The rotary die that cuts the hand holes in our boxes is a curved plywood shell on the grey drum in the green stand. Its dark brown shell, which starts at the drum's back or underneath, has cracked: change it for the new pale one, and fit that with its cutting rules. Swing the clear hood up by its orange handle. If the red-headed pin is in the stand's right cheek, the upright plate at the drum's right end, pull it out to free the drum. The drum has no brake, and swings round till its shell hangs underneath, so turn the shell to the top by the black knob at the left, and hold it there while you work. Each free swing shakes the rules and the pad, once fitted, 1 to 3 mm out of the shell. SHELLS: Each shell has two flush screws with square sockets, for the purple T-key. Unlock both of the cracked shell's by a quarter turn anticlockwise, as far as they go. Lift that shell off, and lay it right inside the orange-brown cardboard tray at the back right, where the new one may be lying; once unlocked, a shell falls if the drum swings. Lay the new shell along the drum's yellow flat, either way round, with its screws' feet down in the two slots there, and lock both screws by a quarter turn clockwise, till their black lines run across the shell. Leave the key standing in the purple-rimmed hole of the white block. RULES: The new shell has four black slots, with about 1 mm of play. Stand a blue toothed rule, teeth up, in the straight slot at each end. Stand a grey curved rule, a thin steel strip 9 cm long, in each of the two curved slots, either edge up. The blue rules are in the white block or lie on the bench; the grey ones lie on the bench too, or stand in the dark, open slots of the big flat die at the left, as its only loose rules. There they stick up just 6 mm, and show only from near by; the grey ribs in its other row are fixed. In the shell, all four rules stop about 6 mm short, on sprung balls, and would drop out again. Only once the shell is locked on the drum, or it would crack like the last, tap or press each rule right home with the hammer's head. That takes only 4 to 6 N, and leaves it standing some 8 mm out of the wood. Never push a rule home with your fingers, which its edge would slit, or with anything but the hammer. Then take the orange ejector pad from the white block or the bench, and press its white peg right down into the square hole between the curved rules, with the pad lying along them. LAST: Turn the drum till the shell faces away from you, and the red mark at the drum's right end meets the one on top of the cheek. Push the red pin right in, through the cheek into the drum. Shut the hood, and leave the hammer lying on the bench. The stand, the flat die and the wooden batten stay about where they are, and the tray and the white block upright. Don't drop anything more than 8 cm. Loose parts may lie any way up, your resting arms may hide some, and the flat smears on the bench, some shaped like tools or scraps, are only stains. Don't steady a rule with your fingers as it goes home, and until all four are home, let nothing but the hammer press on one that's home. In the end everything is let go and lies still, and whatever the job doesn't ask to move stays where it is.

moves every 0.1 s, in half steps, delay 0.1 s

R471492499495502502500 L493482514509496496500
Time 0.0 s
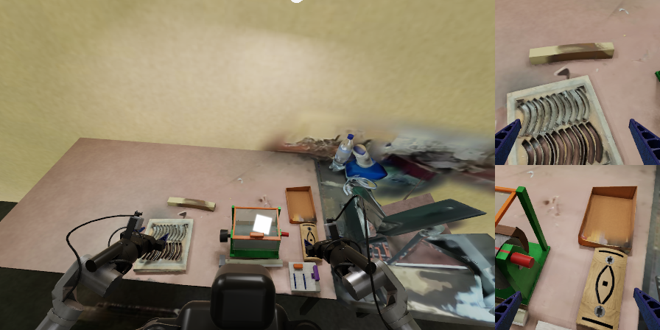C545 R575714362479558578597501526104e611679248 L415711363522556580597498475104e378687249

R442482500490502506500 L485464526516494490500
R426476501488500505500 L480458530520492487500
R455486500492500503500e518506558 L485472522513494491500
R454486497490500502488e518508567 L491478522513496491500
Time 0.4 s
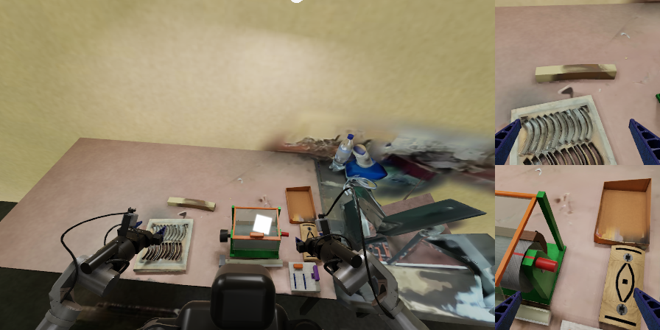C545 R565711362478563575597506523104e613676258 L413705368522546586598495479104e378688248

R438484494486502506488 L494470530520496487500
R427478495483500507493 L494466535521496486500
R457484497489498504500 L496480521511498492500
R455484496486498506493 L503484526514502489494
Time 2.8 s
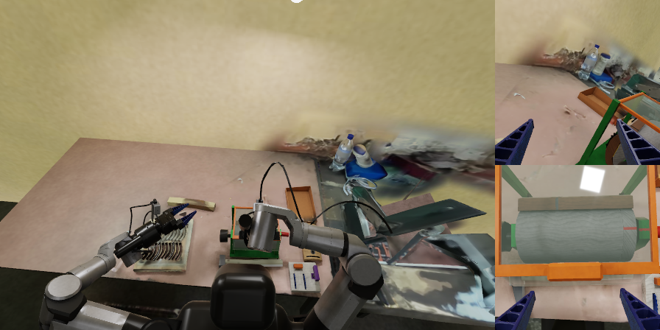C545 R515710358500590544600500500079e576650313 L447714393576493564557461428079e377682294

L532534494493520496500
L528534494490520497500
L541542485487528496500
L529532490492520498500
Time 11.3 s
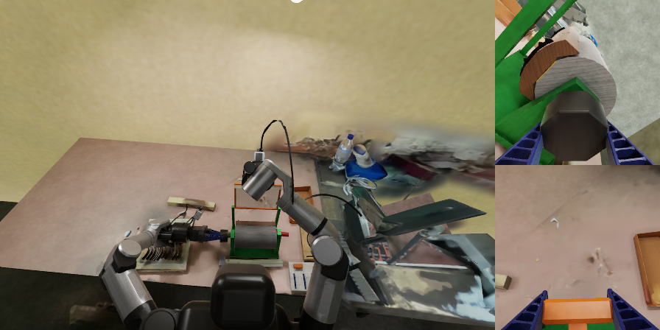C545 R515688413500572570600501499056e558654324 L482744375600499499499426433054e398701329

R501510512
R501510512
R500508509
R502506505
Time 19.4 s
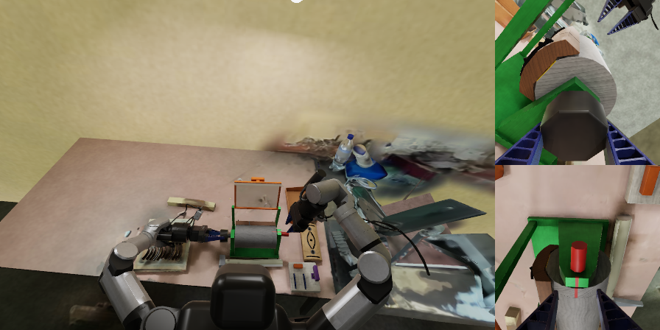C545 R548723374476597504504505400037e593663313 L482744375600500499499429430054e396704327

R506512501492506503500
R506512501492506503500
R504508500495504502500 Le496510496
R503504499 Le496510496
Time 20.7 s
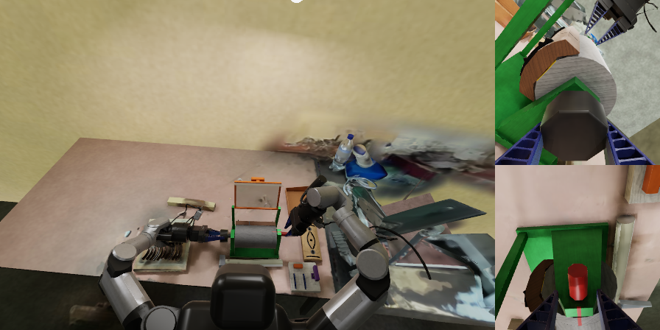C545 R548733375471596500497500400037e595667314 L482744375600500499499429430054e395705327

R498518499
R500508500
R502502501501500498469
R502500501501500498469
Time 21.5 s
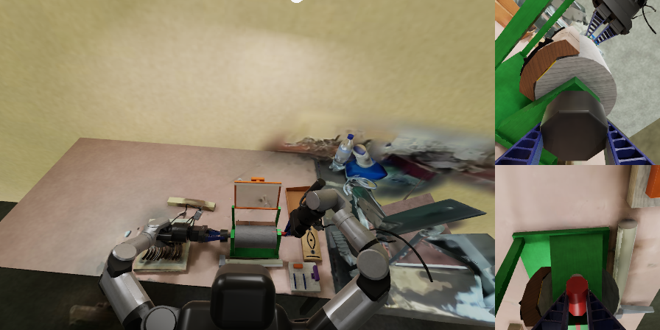C545 R548737374471596501497500400017e596667314 L482744375600500499499429430054e395705327

R515500501
R531500500
R538500501
R530500502
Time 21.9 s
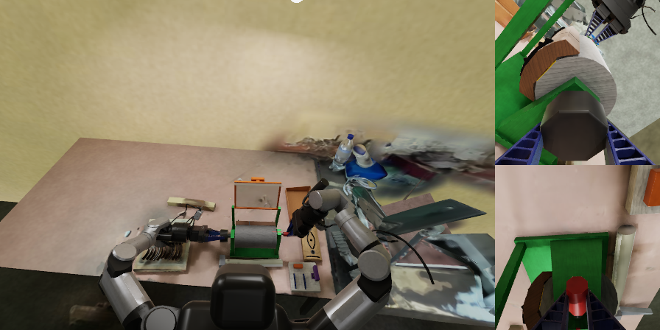C545 R552736374471596500497500400017e597668313 L482744375600500499499429430054e395705327

R524500501
R515500501
R513500502
R513500500
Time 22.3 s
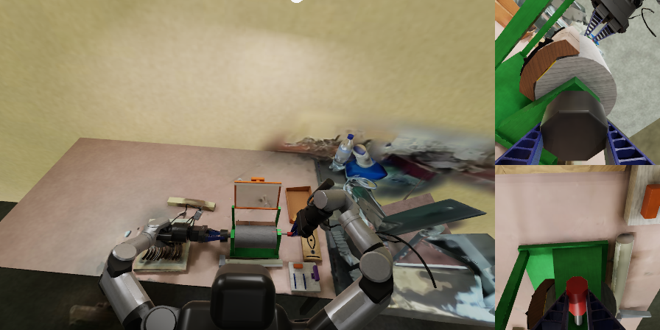C545 R555736374471596501497500400017e598668313 L482744375600500499499429430054e395705327

R515500501
R515502501
R513502500
R513500500
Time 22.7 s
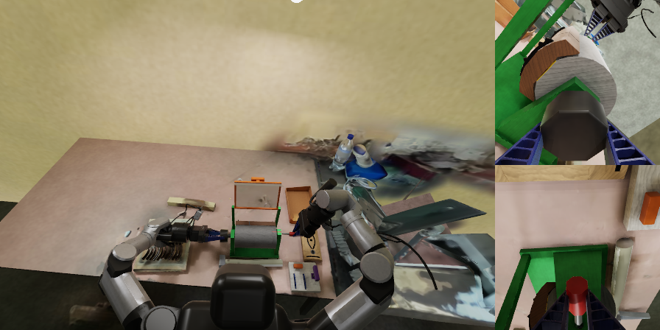C545 R558736374471596501497500400017e598669312 L482744375600500499499429430054e395705327

R511500501
R506502501
hold
hold
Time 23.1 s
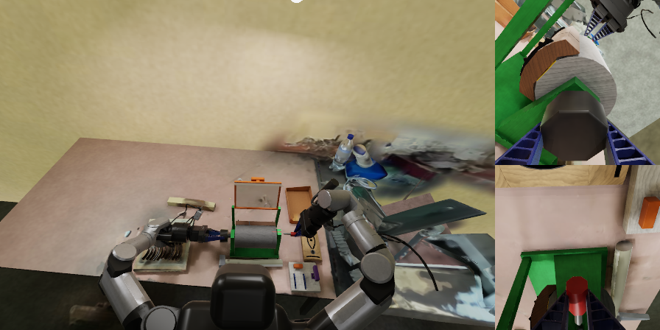C545 R559736374471596501496500400017e599669312 L482744375600500499499429430054e395705327

hold
R508528493
R512556484501498498490
R512562479499496497490
R506562483
R504568487
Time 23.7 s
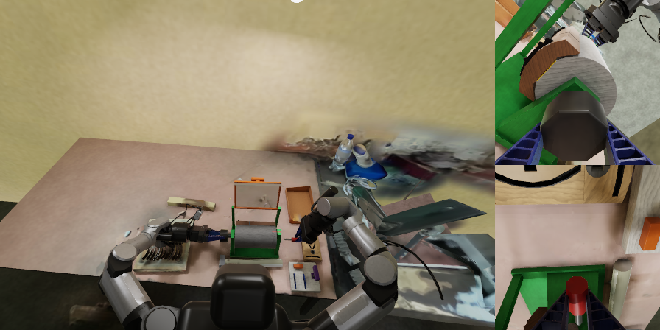C545 R561746372472596501498500400017e602671310 L482744375600500499499429430054e395705327

R506562487499498497490
R504552491
R501546494
R501542494
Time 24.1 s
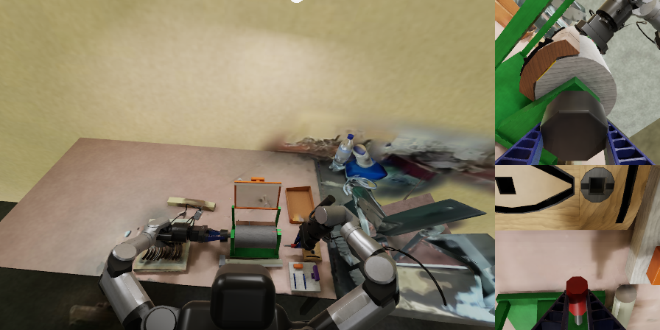C545 R562758370473596501499501400017e603674310 L482744375600500499499429430054e395705327

R500532496
R502526496
R502522496
R501512498
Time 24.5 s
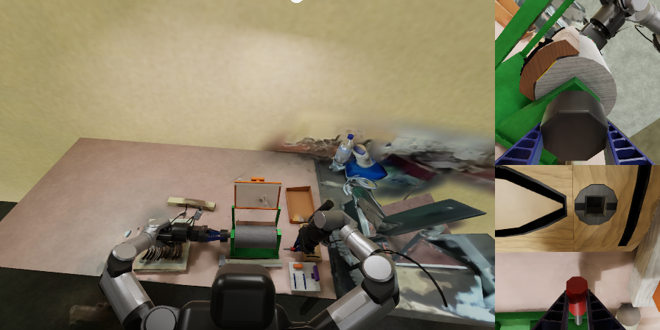C545 R563764370473596501499500400018e603676311 L482744375600500499499429430054e395705327

R498510499
R497510501
R498512499
R500512500
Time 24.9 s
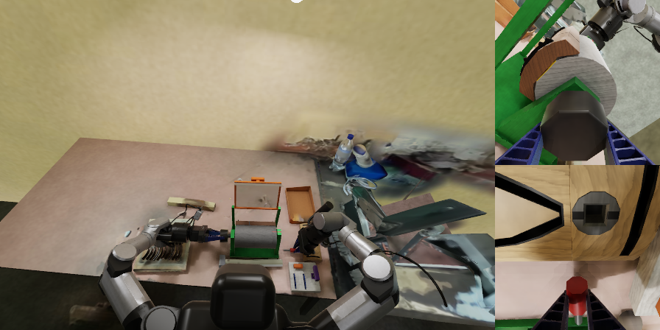C545 R563766369473596501499500400018e603677311 L482744375600500499499429430054e395705327

R500512500
R500512500
R499508502
hold
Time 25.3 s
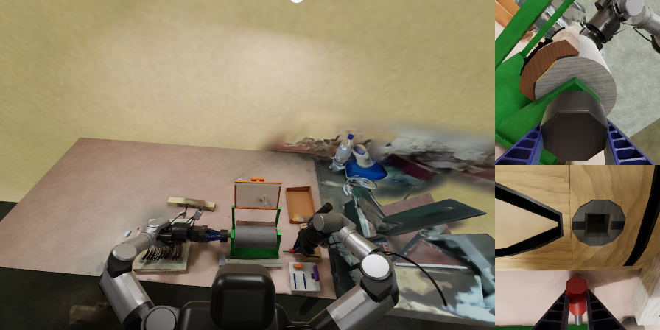C545 R563768369473596500499500400018e603677311 L482744375600500499499429430054e395705327

hold
hold
hold
R500500500500498500514
R500500500500498500514
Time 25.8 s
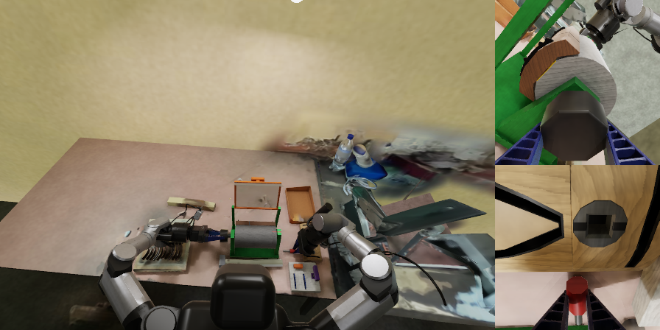C545 R563769369473596500499500400018e603677312 L482744375600500499499429430054e395705327

R500500500500500500511
hold
hold
hold
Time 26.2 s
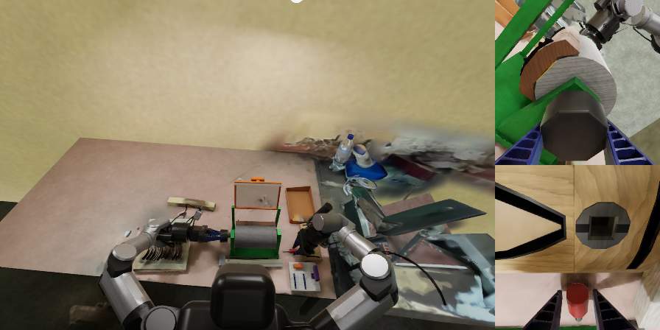C545 R563769369473596500500500400030e603677312 L482744375600500499499429430054e395705327

hold
R498484499
R500470500
R499460502
R499460502
R499474502
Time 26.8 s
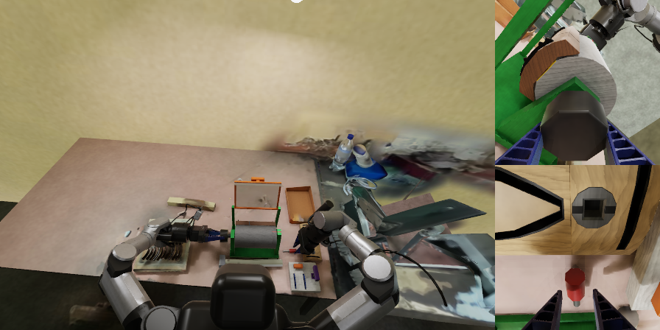C545 R563764369473596500500500400030e603676311 L482744375600500499499429430054e395705327

R501490503
hold
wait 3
R512480479498500495510 L500500500513500500490
R525462459499500488510 L500500500525500499490
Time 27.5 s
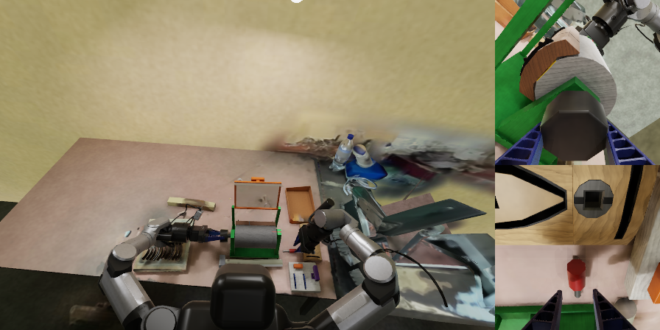C545 R563761369474597500499500400032e604675309 L482744375600500499499430429054e395705327

R521464461501500489506 L500500500522500500490
R523468458501498489519 L500500500522500500490
R529466450500498487519 L500500500527500500490
R524470456501500489511 L500500500525500499490
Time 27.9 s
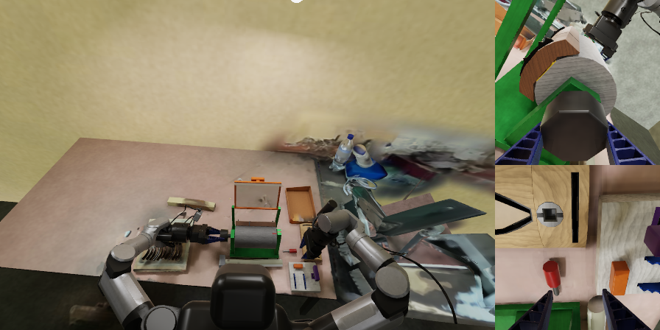C545 R569754360482598500499499400052e607673301 L482744375600500499499444417054e394705326

R524472456501498489519 L500500500525500499490
R528474452500498487518 L500502500524500501490
R524476456501500489510 L500502500521500499490
R512486477 L500500500512498499490
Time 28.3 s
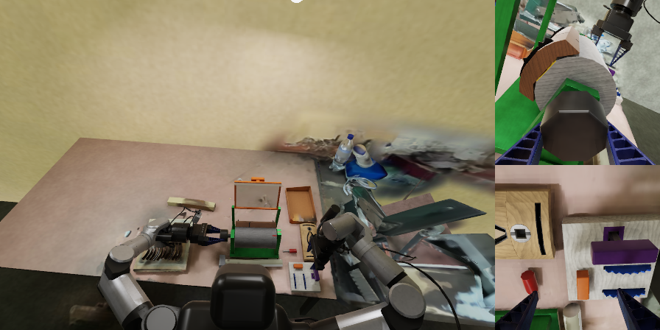C545 R575748350491600499499499400074e611673293 L482744375600499499499459409054e394706325

R512492481501498494500 L500500500509498500490
R514494476500498491500 L499502502513500502490
R512494477501500494500 L499502502511500501490
R511494483 L499500502509500500490
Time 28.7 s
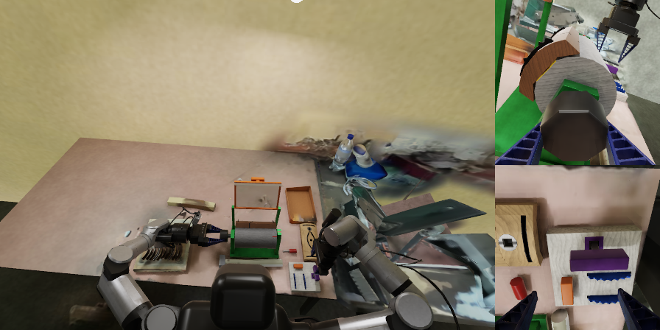C545 R578746345496600499499499400075e613674288 L482744375600499499499467406054e393706325

R510494485500500496500 L499502502509500500490
R508496488 L499502502506500501490
R504498491 L499500502504500500490
R506498492501498498500 L502500501506500501490
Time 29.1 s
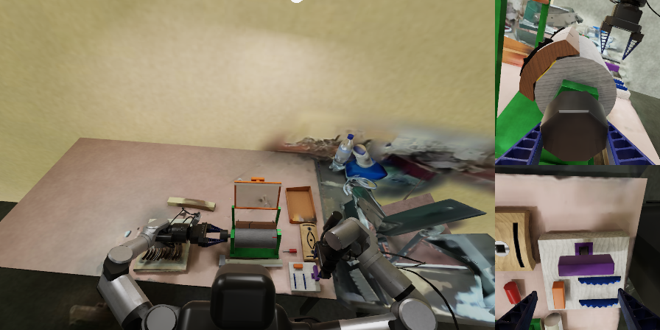C545 R579746342498600499499499400075e614675286 L482744375600499499499471404054e393706325

R504496491502498496500 L500502500506500501490
R504496491 L500502500
R504498493 L502500501504498500490
R504500497 L502500501518498500490
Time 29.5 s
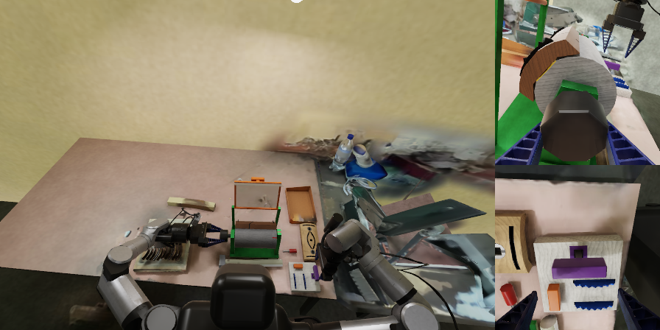C545 R580745341499600500500500400075e614676284 L482744375600499499499475403054e393706325

L499502502531500500490
L499502502536500500490
L499500502536500500490
L500500500536498500490
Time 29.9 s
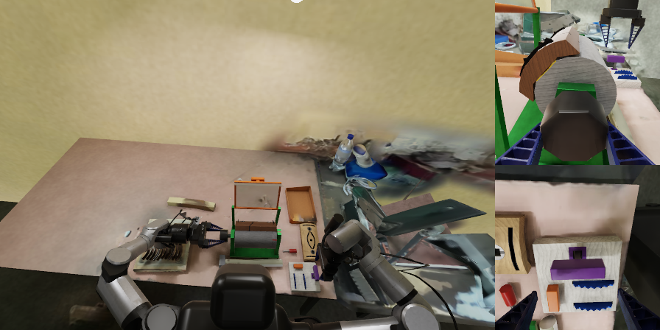C545 R581745340499600500500500400075e614676284 L482744375600499499499496400054e392707324

L502502501536498500490
L499502502536500500490
L499502502536500500490
L501500503536500500490
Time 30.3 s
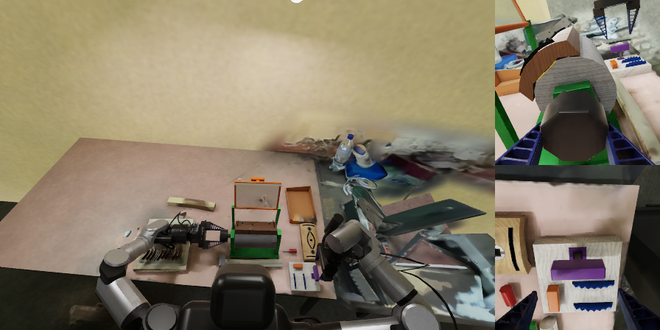C545 R581745340499600500500500400075e614676284 L482744375600499499499523403054e391708323

L501500503536498500490
L501502503536498500490
L499502502536500500490
L499500502536500500490
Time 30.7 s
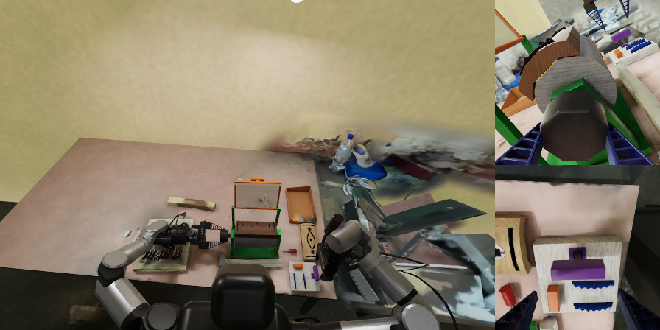C545 R581745340499600500500500400075e614676284 L482744375600499499499548412054e390709322

L501500503536498500490
L501500503536498500490
L499500502536500500490
L500500500537500498490
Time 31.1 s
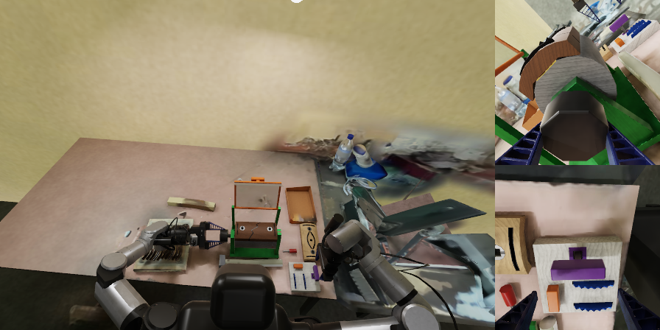C545 R581745340499600500500500400075e614676284 L482744375600500499499570429054e390711321

L501500503537500498490
L501500503534498499490
L499500502536498500490e501494503
L499500502521498499490e503490504
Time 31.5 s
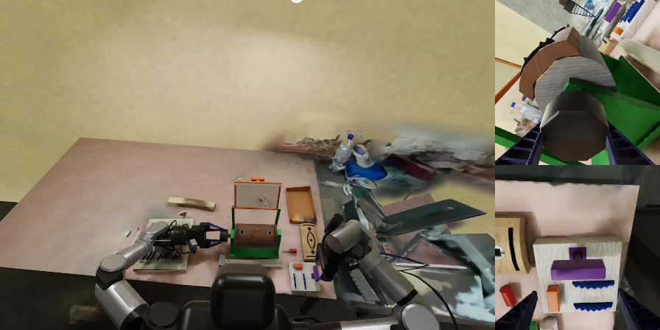C545 R581745340499600500500500400075e614676284 L482744375600499499500587450054e389712320

L502500501
hold
hold
R498520499499500497500
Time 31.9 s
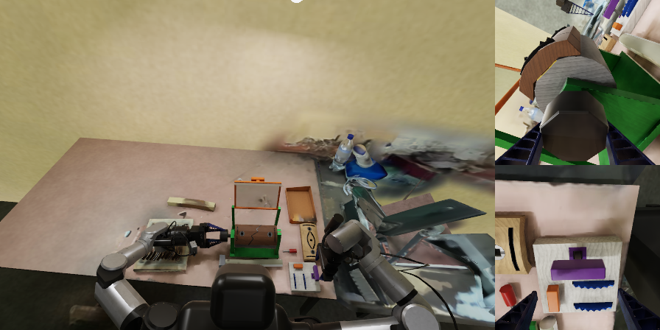C545 R581745340499600500500500400075e615676284 L482744375600499499500589455054e389711321

R498542499
R498548495
R498540495
R499534497
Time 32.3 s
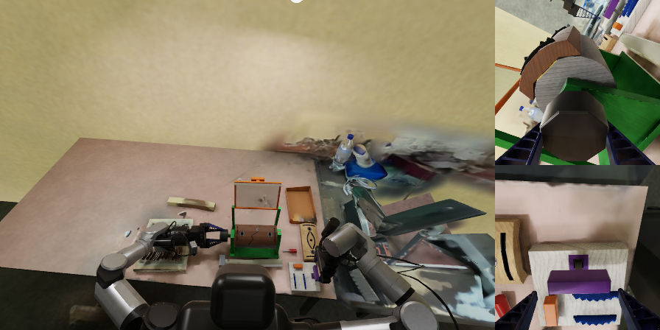C545 R580752341501600500500500400075e615677284 L482744375600499499500589455054e389711320

R499532497
R499518497
R499506497
R500502500500502500468
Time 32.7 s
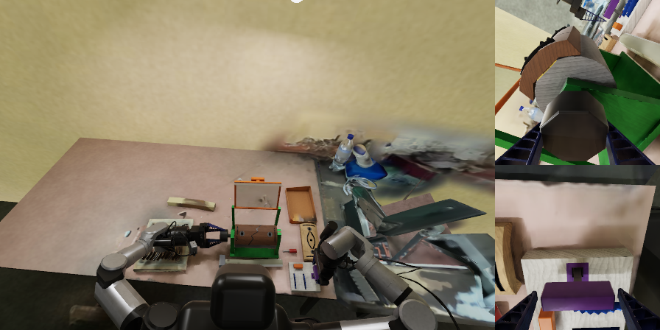C545 R580756340501600500500500400075e615677284 L482744375600499499500589455054e389711320

R500502500500502500468
R498502499500500500480
R498502499500500500484
R498502499500502500484
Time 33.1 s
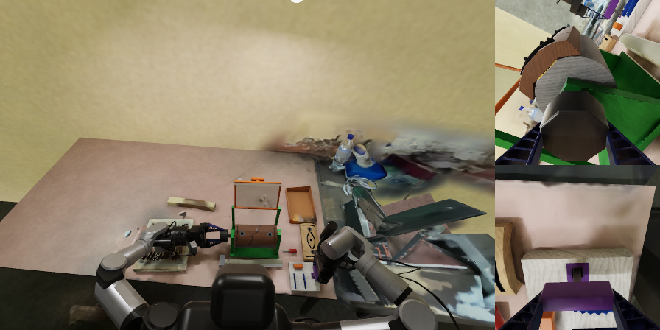C545 R580756340501600500500500400060e615677284 L482744375600499499500589455054e389711320

R500502500500502500484
R500484500
R500466500
R499456502
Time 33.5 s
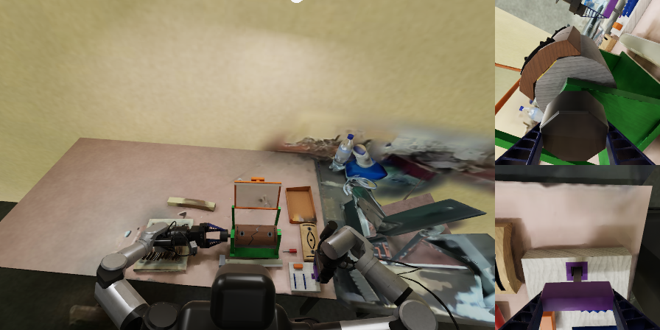C545 R581754340501600500499500400060e615677284 L482744375600499499500589455054e389711320

R499456502
R499474502
R499492502
hold
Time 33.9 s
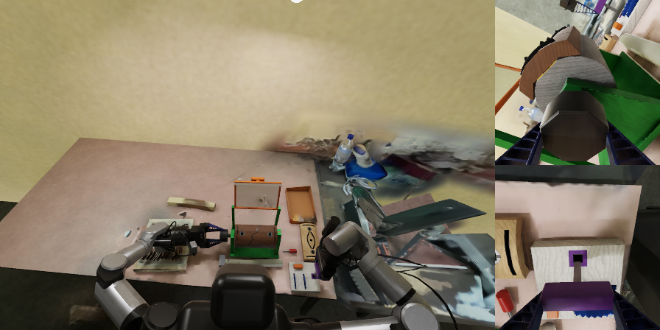C545 R580748340501600500499500400060e614676284 L482744375600499499500589455054e389711320

hold
R474486507502498501490
R448472514
R437464520504496500490
R460476514
